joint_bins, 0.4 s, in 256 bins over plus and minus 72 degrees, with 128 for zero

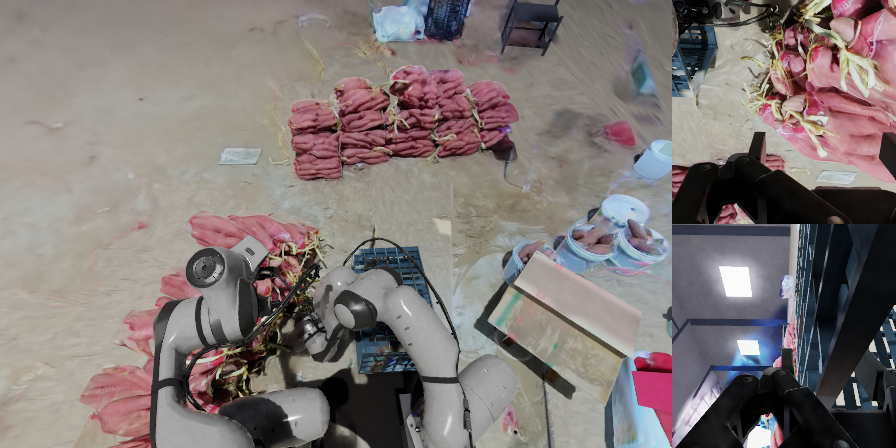R joints 33 69 19 -100 -87 71 78, 470 -54 312, 55 -83 0, 0 0 -100, 54. L joints 4 -62 8 -161 3 125 7, 343 283 740, 45 -1 -90, 0 100 -1, 89. Camera -93 77 1508, 61 -3 -79, -7 -100 -1

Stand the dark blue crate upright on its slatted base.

128 128 127 128 128 128 128 153 128 128 128 128 128 128 128 255
